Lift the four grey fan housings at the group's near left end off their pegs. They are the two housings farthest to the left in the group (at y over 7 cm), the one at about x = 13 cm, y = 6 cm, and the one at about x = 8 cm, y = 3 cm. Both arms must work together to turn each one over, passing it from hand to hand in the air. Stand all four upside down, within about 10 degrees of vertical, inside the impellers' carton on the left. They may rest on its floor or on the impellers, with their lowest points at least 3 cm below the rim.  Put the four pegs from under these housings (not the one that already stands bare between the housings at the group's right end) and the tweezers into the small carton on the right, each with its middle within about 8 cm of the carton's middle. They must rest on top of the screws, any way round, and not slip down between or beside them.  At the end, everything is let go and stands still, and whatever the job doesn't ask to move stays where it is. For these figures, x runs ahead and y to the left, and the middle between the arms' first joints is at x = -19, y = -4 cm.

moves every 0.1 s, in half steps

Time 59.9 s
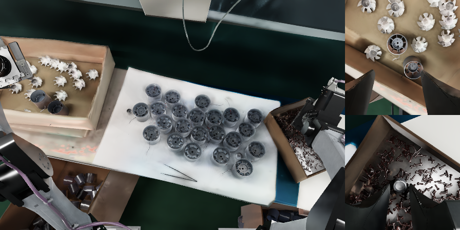C566 R610690324540573555581501441028 L384659344475582551590500544066

R510422519513500493500
R498394520514498495500
R484376519512494495500
R436406503504490498540
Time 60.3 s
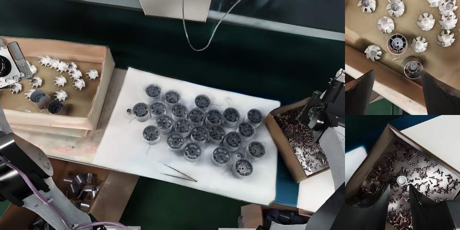C566 R608678324539573557582501443037 L384659344475582551590500544066

R393440495498486500540
R361464493496486502527
R358470502500490502506
R357482500500494500500
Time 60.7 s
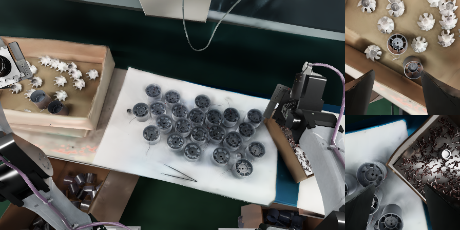C566 R582674323528577557590500456072 L384659344475582551590500544066

R357490496496498500500
R357490494498500500500
R357486500500502502500
R359492500500502502500
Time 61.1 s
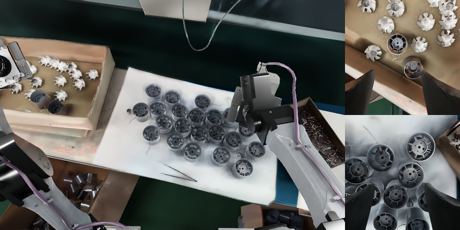C566 R555674321521581555594499466072 L384659344475582551590500544066

R357496500498502502500
R355496498500502502500
R352496500500502504500
R352498500500502504500
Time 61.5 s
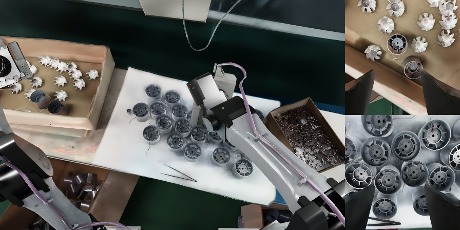C566 R528674318515584551597498474072 L384659344475582551590500544066

R350500500500502504500
R351506498500500504500
R351512496500500504500
R361524495500502502500
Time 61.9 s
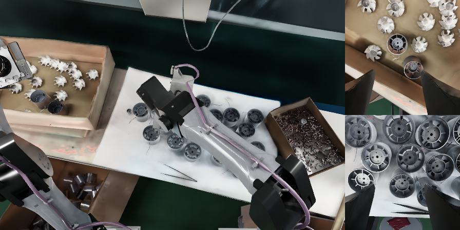C566 R501676316510587549598499481072 L384659344475582551590500544066

R369536495500504502500
R405534498502506502500
R438524501502508500500
R472508506504510500500
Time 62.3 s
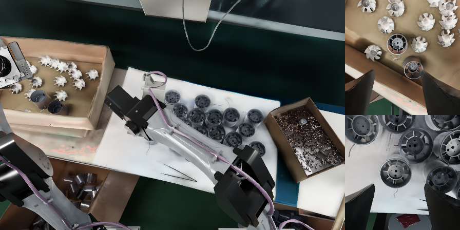C566 R485682314509588546598500482072 L384659344475582551590500544066

R489500511506508500500
R499500508506506500500
R500502506506506498500
R502502506506504498500
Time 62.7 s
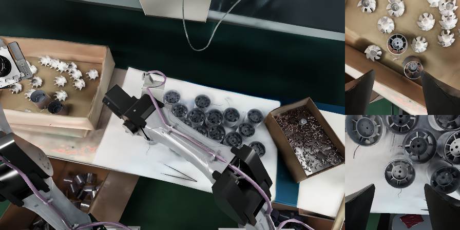C566 R484681315509588547598501480072 L384659344475582551590500544066

R500502506506504496500
R500502506504504496500
R500504504
R502504502
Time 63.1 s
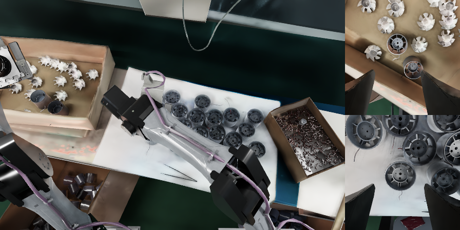C566 R484682316511587548598500478072 L384659344475582551590500544066

hold
hold
hold
hold
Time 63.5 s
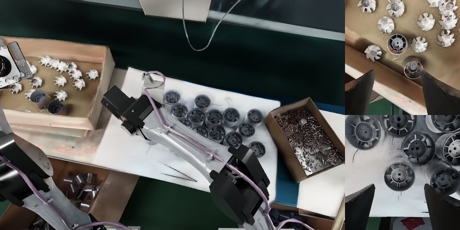C566 R484682316512587548597499478072 L384659344475582551590500544066

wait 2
R504528496498498498506
R507558491496498496506
R509572489494498495500
R515574485491498493500
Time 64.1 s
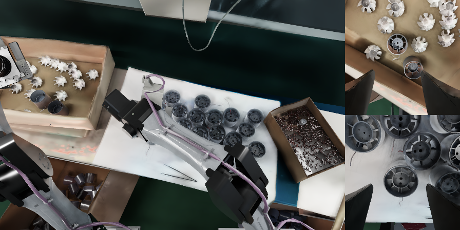C566 R484687316511587549598500478078 L384659344475582551590500544066

R511560489496498494500
R509550489
R509540491
R509536491498498498500
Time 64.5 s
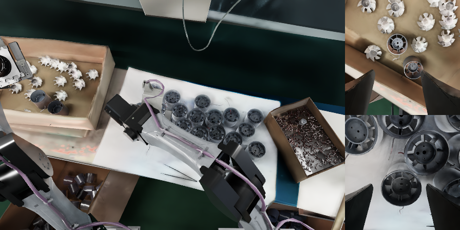C566 R483693316511587549598500478078 L384659344475582551590500544066

R507528493
R507520493498498498500
R506514496
R508514495
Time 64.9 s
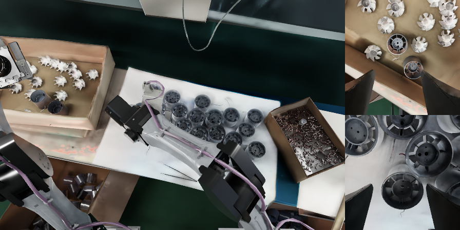C566 R483694316510586549598501478078 L384659344475582551590500544066

R507516493
R507514493
R507516493
R507514493
R509514493
R508510495
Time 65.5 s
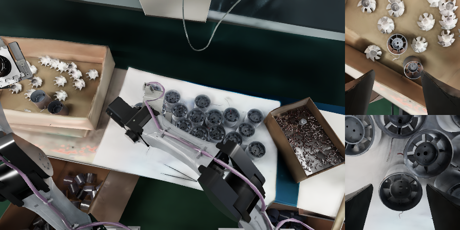C566 R484695316511587549598500478078 L384659344475582551590500544066

R504504498
hold
hold
hold
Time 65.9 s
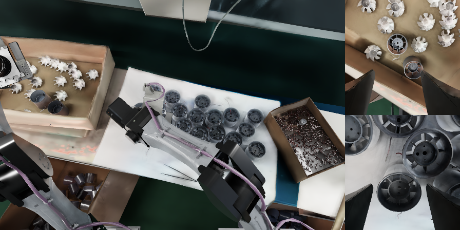C566 R484696315511587548598499479078 L384659344475582551590500544066

R500500500500500502460
R500500500500502502460
R500498500500502502476
R500498498500500500482
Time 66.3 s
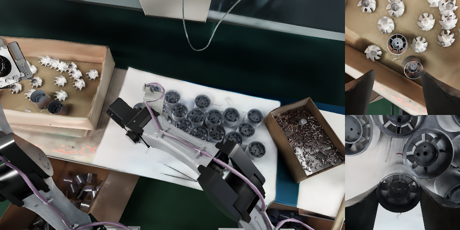C566 R484696316511587549598499479055 L384659344475582551590500544066

R500498498500500500482
R500498498500500500482
R493466507502500506490
R483434513507500509490
R489398513507502509490 L514498501501500494513
R492366519509502513490 L526498500505500490513
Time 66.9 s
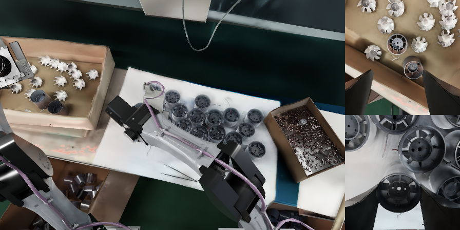C566 R485692314513588546598496479055 L385659343475582551590500545074

R505356516510500519490 L551498510514496475507
R517360513508496525490 L576496518523494460500
R512378525512484547490 L603480530535492443500
R499398534514472567490 L621470536544490430500
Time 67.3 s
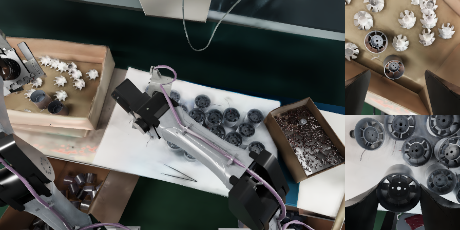C566 R486674318496585552597516481055 L394662346487580559586479547078

R494418529510462573490 L635462531543492418500
R491434515506454572490 L646458522539494410500
R481452508504448570490 L651454506532500405500
R474460504502446572490 L652448493528504401500
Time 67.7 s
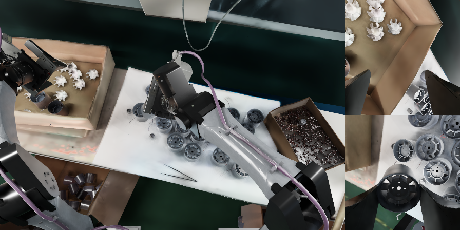C566 R487665327456571555585553499055 L413660350512565575567439543078

R470454500502444576490 L650442475520510398500
R470442497503444580490 L649438460513516397500
R467426493505442582490 L646436440506522397500
R469424489503442582490 L642434424498528398500
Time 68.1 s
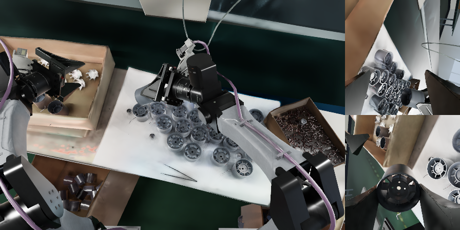C566 R483655334420536548552581525055 L433654346541545579533412534078

R473434486498444574490 L639436406490536401500
R479444486494446567490 L634440393484542403500
R484450481491452559490 L624440393481546411500
R492456481486456549490 L616440398477548418500
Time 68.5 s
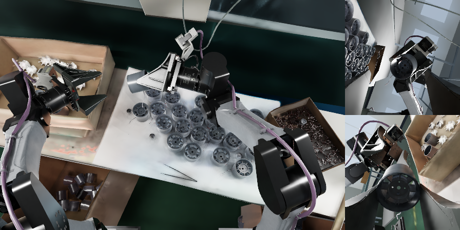C566 R480644335404496528510589545055 L453648333569523569499405532078

R498464478483464536490 L591448438481534441500
R502462482482470528490 L568460470479522460500
R503462490487480517490 L537474489482510475500
R502470500489488509490 L517486493485506483500
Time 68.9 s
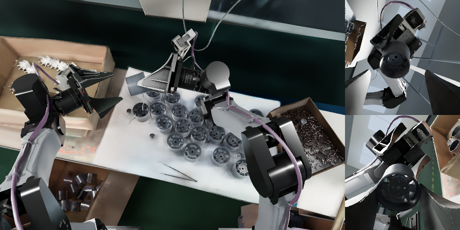C566 R479641332402484515491592539055 L463643329578512561485409538078

R502480506494494504490 L505492492489504489500
R503482510 L505494492496504494500
R503484510 L505494490498504496500
R503484512 L505496490
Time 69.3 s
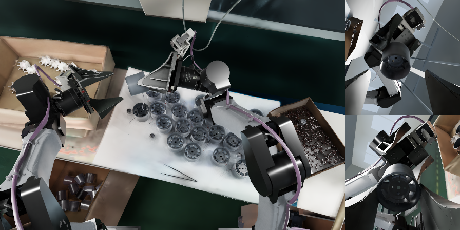C566 R479640332402483514490592537055 L463643329579512561482411541078

R503488508 L505494492
R502494506 L503494494
L502496496
hold
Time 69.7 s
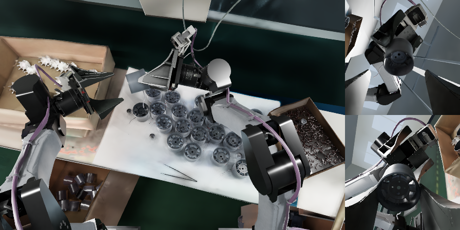C566 R480639333402483514489592538055 L464642328580511559482411541078

hold
hold
hold
L522500498500502500500
L546498496
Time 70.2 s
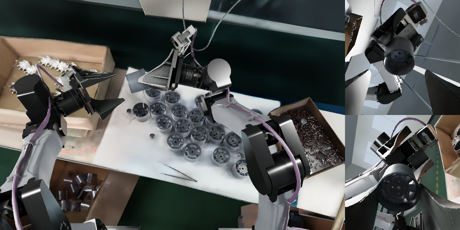C566 R480639333402483514489592538055 L466642327581511558483410541078

L550498502
L537500515496496500500
L522504524494492500500
L518504525496490500500
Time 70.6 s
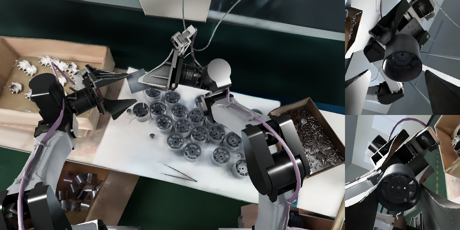C566 R480639333402483514489592538055 L474641327583511555484410541078

L514502525498490500500
L510502523496490500500
L504506522496490500500
L500504520498490500500
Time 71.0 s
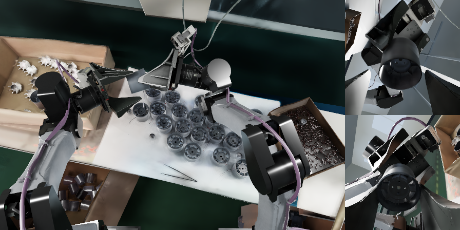C566 R480639333402483514489592538055 L476640328582511556484410541078

L498504518498492500500
L495506516496492500500
L495506514498494500500
L495506514498494500500
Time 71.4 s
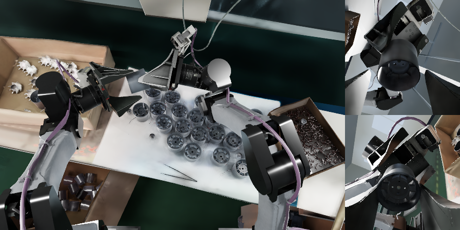C566 R480639333402483514489592538055 L476640329581511557483410540078

L495506512498494500500
L497506512
L497506508
L499506506
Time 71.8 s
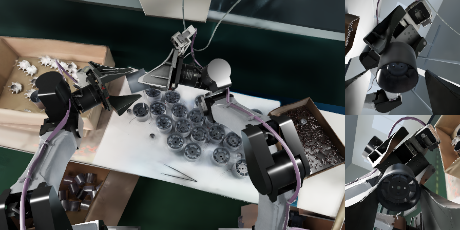C566 R480639333402483514489592538055 L476640330580511559483410540078

L498506504
L500506502
hold
hold
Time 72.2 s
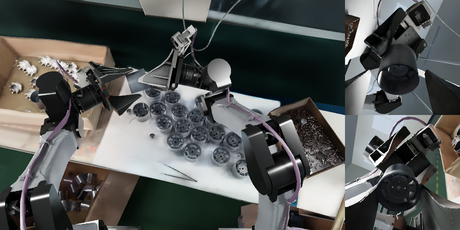C566 R480639333402483514489592538055 L476641331580511559482410540078

hold
L500502500500502500460
L500500500500502500460
L500500500500502500475
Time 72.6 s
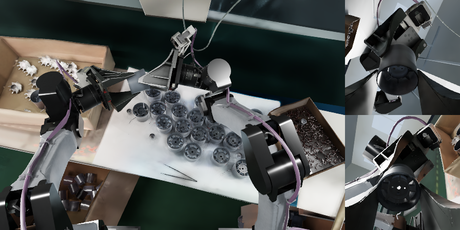C566 R480639333402483513489592538055 L476641331580511560482410541053

L500500498500502500484
L500498498500502500484
L502498498500502500484
R500496500500502500520
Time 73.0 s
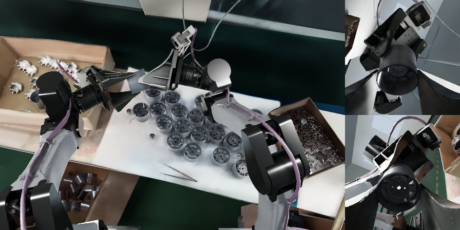C566 R480639333402483513489592538057 L476641331580511560482410541053

R500498500500502500520
R500496500500500500515
hold
L500496500
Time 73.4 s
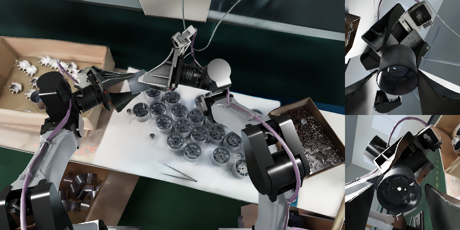C566 R480639333402483514489592538074 L476641330580511559482411542053

L500496500
R518492502500502500500 L476492502504496502490
R535486507 L454488504504494502490
R544486502502504496500 L432486502506496505490
R541486489503500490500 L416488503511498509490
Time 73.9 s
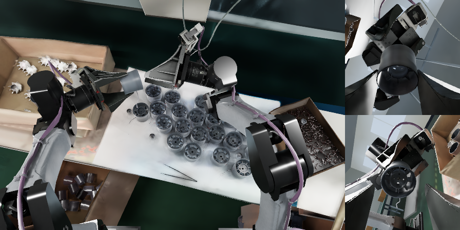C566 R485639336403484518492593536074 L469641331579513560482412543053

R522496474504504478500 L422500533523494530490
R505508465507508469500 L435510562534492551490
R495516464517514462500 L441518585546490572490
R490520473525518458500 L432526600551484586490
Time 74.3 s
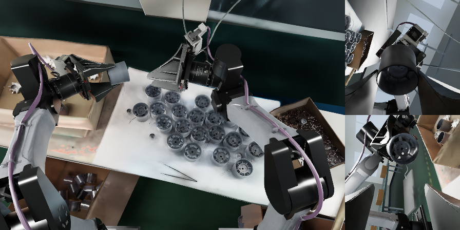C566 R487640334403504524510596527074 L460642340574524563500407536053

R484536475526524448500 L422536599548486594490
R484548479525528440500 L417544591540488599490
R485562489522532432500 L414548579535496601490
R488570499522534426500 L411550568531504604490
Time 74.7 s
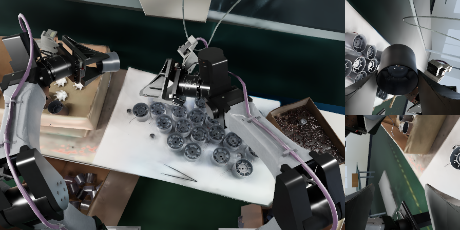C566 R484652328414537535545587520074 L450647352558543569540411522053

R491564507520536424500 L408550554525512604490
R497558508518538424500 L407550542519516605490
R501550512518540424500 L404544530513524603490
R503556512516542424500 L405540520508530600490
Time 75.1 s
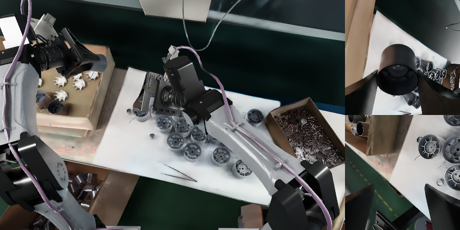C566 R481661324442566548579561512074 L438653357541564566578438512053

R507572509510544423500 L409538512502538596490
R510586501506546421500 L412538501496542595490
R517586487506546423500 L415552497487546589490
R518578474508548427500 L417566493481548584490
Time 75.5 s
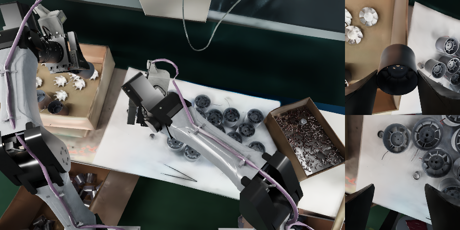C566 R481675319485584552598520496074 L428659355524581554597475494053

R520556474512542447500 L429596494469538567490
R516538481515536465500 L443616495462526553490
R513516493513526483500 L459604493465514537490
R506506503511518493500 L467580489470506527490
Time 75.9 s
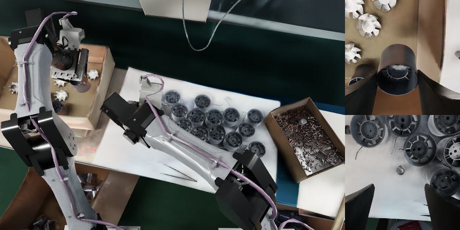C566 R484681315509583555598501482074 L423677354513594533598493481053

R500506504508510497500 L471536492486500519490
R498508500504504496500 L476508500495498514490
R498510496 L484496501499498510490
R496510496 L486498503501498508490
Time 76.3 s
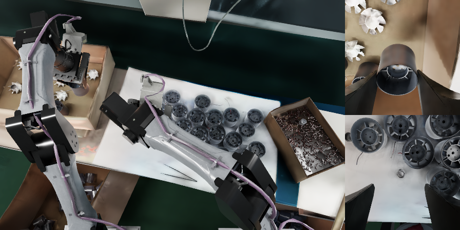C566 R484680316511581557598501479074 L421679353508595529598497481053

R498512494 L490504501499498506490
R498508496 L492506499
R500504498 L492506501
L496504500
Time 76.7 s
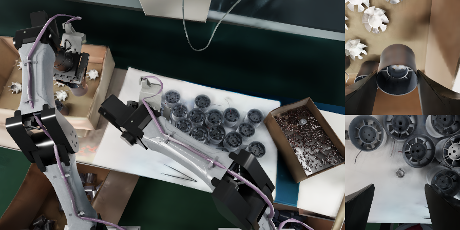C566 R484681315512581557598500479074 L420679353506596529598499481053

L498504500
hold
hold
hold
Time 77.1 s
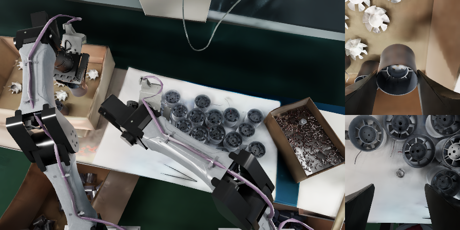C566 R484681315512581557598500479074 L419680353506596528598500481053

R506536498498508496470 L501524494498500498490
R512572495495514492470 L503550486494500499490
R512582495496514494484 L506566479492500497490
R511576493498512496500 L504556482494500499490
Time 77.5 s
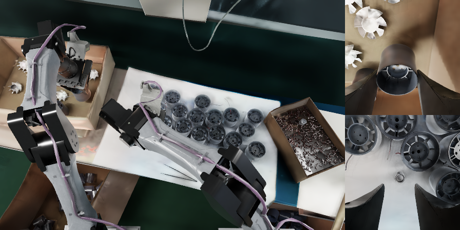C566 R484690316517582555596498474044 L420689352506596526598499481053

R511560493498506498500 L503538490
R509552493 L503530492
R511548493 L503522492
R513548491498502498500 L501516492
